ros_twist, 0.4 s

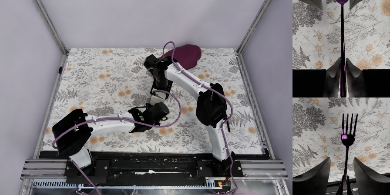R 330 -35 116, 16 -5 -99, -31 -95 0, 38. L 239 -12 97, 69 -27 -67, -35 -94 2, 7. Camera -175 25 969, 51 1 -86, 0 -100 -1

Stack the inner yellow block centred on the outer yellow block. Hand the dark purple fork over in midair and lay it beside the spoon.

right_twist: {linear: {x: 0.001, y: -0.001, z: 0.001}, angular: {x: 0.00, y: 0.00, z: 0.00}}
right_gripper: {position: 0.037}
left_twist: {linear: {x: -0.001, y: 0.000, z: -0.001}, angular: {x: 0.01, y: 0.00, z: 0.00}}
left_gripper: {position: 0.000}
